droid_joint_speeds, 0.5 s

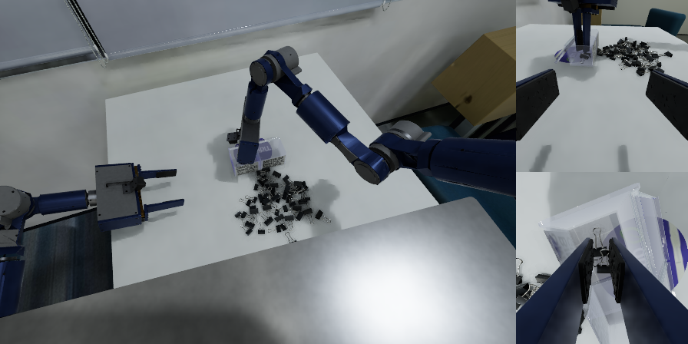R joints -45 98 63 -62 21 98 -43, 541 -75 42, 5 16 -99, 96 -29 0, 14. L joints -94 -86 98 -103 -70 81 69, 464 124 85, 11 -93 -35, -99 -12 0, 86. Torso joints 495. Base. Head -14 58. Camera 117 -14 655, 51 -13 -85, -24 -97 0

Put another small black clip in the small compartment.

[0.11, 0.01, 0.03, -0.10, 0.03, 0.17, 0.03, 0.82, 0.00, 0.00, 0.00, 0.00, 0.00, 0.00, 0.00, 0.00, 0.000, 0.000, 0.000, 0.000, 0.00, 0.00]
